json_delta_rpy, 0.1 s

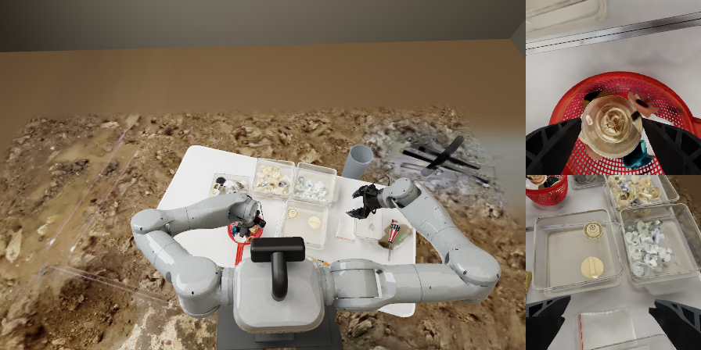R 360 -333 216, 24 52 -82, 90 -43 -1, 78. L 315 89 105, 5 -10 -99, -90 43 -9, 55. Camera -121 20 1302, 50 1 -86, -1 -100 -2

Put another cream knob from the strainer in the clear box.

{"right": {"grip": 1.00}, "left": {"position": {"x": -0.6, "y": 0.6, "z": 3.4}, "grip": 0.59}}
